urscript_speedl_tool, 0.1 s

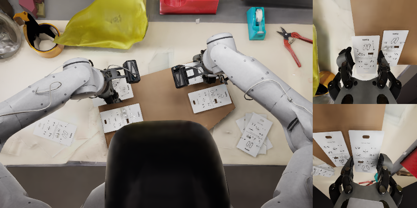R 156 1247 351, -11 99 8, -25 -11 96, 70. L -132 1246 285, 31 95 10, 25 2 -97, 71. Camera 1316, 0 98 19, 100 0 0

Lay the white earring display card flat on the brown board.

speedl(in_tool([0.013, 0.000, 0.108, 0.01, 0.05, -0.07]), a=5) # right
rq_move(120) # right
speedl(in_tool([-0.037, -0.009, 0.114, 0.00, 0.00, 0.00]), a=5) # left
rq_move(118) # left
